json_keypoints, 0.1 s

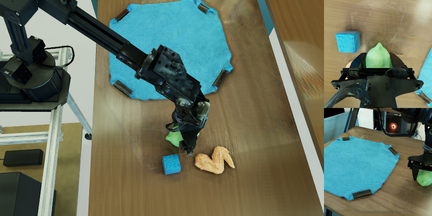R 324 -157 24, 1 -3 -100, -20 98 -4, 43. Camera 285 -350 530, 0 45 -89, 100 -1 -1
{"arm": {"points": [323.0, -153.0, 144.0, 330.3, -188.1, 25.2, 317.9, -126.3, 23.0]}}

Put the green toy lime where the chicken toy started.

{"arm": {"points": [322.5, -154.5, 143.8, 329.6, -184.5, 24.4, 318.6, -128.9, 23.2]}}
